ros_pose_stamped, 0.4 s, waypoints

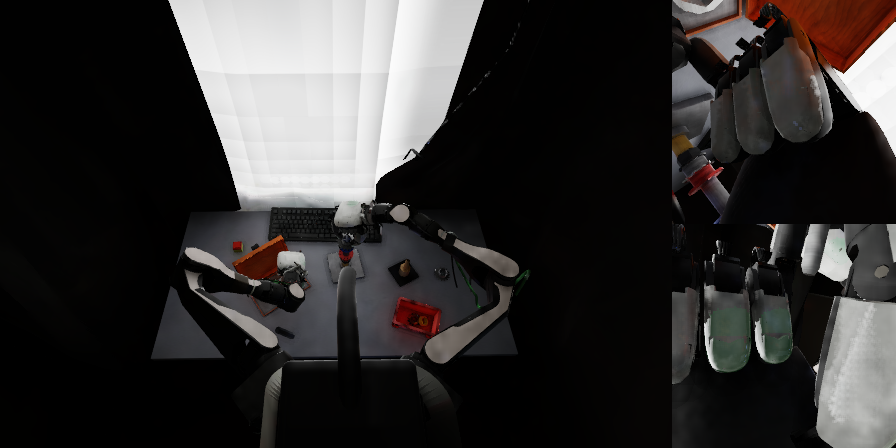R 417 -7 198, -47 32 -82, -50 -86 -5, 30, tips 37 98 76, 40 44 84, 18 74 8, 34 71 -5, 48 69 -18. L 335 168 49, 7 -33 -94, 98 19 1, 28, tips 30 -95 88, 32 -45 95, 16 -73 20, 28 -76 2, 48 -71 -4. Camera -169 15 1170, 55 1 -83, 2 -100 0
right_pose: {position: {x: 0.4168, y: -0.0073, z: 0.1984}, orientation: {x: -0.924, y: 0.243, z: 0.279, w: 0.098}}
right_gripper: {position: 0.0303}
right_thumb: {thumb_x: 0.0372, thumb_y: 0.0978, thumb_z: 0.0761}
right_index: {index_x: 0.0402, index_y: 0.0444, index_z: 0.0841}
right_middle: {middle_x: 0.0179, middle_y: 0.0738, middle_z: 0.0082}
right_ring: {ring_x: 0.0342, ring_y: 0.0714, ring_z: -0.0054}
right_little: {little_x: 0.0478, little_y: 0.0694, little_z: -0.0178}
left_pose: {position: {x: 0.3351, y: 0.1683, z: 0.0486}, orientation: {x: 0.626, y: 0.760, z: -0.107, w: 0.136}}
left_gripper: {position: 0.0276}
left_thumb: {thumb_x: 0.0295, thumb_y: -0.0952, thumb_z: 0.0885}
left_index: {index_x: 0.0325, index_y: -0.0446, index_z: 0.0953}
left_middle: {middle_x: 0.0159, middle_y: -0.0728, middle_z: 0.0203}
left_ring: {ring_x: 0.0280, ring_y: -0.0760, ring_z: 0.0022}
left_little: {little_x: 0.0477, little_y: -0.0714, little_z: -0.0039}

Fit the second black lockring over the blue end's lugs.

right_pose: {position: {x: 0.4159, y: -0.0088, z: 0.1955}, orientation: {x: -0.925, y: 0.235, z: 0.282, w: 0.095}}
right_gripper: {position: 0.0162}
right_thumb: {thumb_x: 0.0373, thumb_y: 0.0979, thumb_z: 0.0761}
right_index: {index_x: 0.0402, index_y: 0.0442, index_z: 0.0841}
left_pose: {position: {x: 0.3350, y: 0.1681, z: 0.0485}, orientation: {x: 0.626, y: 0.760, z: -0.108, w: 0.136}}
left_gripper: {position: 0.0157}
left_thumb: {thumb_x: 0.0295, thumb_y: -0.0953, thumb_z: 0.0885}
left_middle: {middle_x: 0.0158, middle_y: -0.0728, middle_z: 0.0203}
